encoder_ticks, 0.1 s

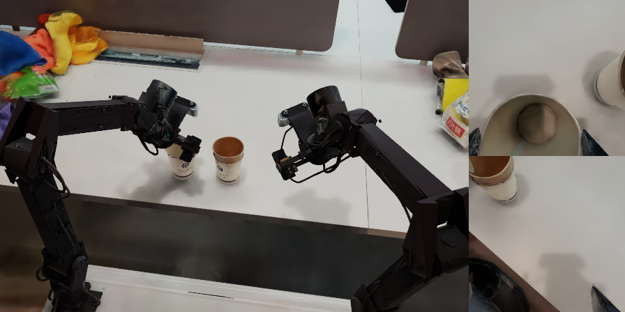R joints 28 73 65 -46 -6 -9, 288 -129 173, 44 35 -83, 63 -78 0, 87. L joints -21 90 60 -25 1 4, 373 153 92, 51 -24 -83, -42 -91 0, 73. Camera -479 -106 935, 70 10 -70, 15 -99 0
2368,2879,2782,1520,1985,1944,87,1806,3067,2733,1763,2054,2092,73

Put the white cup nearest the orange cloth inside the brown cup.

2368,2879,2782,1520,1985,1944,88,1806,3061,2748,1742,2054,2092,70
